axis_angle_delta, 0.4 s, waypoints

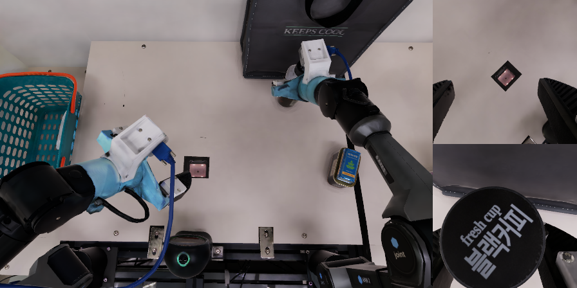R 454 -223 236, 58 7 -81, 14 -99 1, 66. L 223 79 347, 38 -39 -84, -72 -70 0, 92. Camera 111 -27 840, 28 1 -96, 1 -100 -1

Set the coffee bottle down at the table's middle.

right position: -7.3 3.4 4.4; rotation: 0.03 -0.06 1.00 9.3; gripper: 2.5
left position: 0.0 0.0 0.0; gripper: 9.3
